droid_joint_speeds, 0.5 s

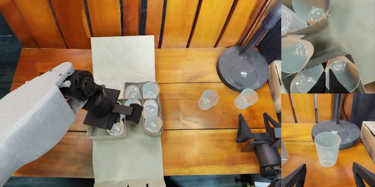R joints 25 -5 7 107 -3 -5 -7, 490 -179 56, 97 3 -23, 3 -100 0, 68. L joints 38 56 -62 -98 -5 14 70, 487 212 74, -11 -33 -94, -95 32 0, 5. Camera 327 155 693, 36 -2 -93, -2 -100 1

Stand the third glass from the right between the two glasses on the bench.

[0.24, -0.02, 0.00, 0.20, 0.00, 0.05, -0.02, 0.03, 0.11, 0.04, 0.07, -0.17, 0.06, 0.14, 0.16, 1.00]
